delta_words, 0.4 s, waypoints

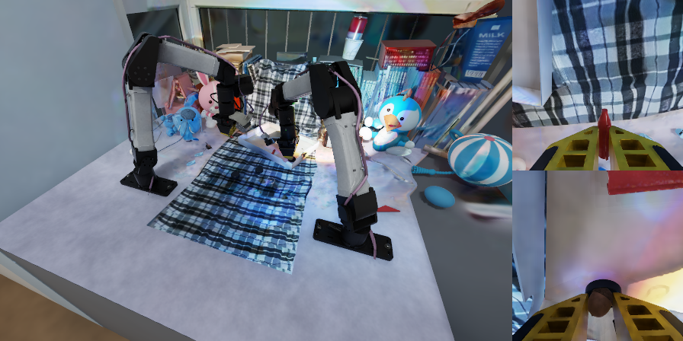R 132 508 711, 16 98 -12, 37 5 93, 18. L -110 443 768, 0 100 0, -49 0 -87, 6. Camera 532, 0 63 77, 100 1 0

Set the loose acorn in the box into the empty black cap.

R right 2 up 3 away 1 tipaway 1 cw 1 close 13 L right 0 tipaway 0 close 6
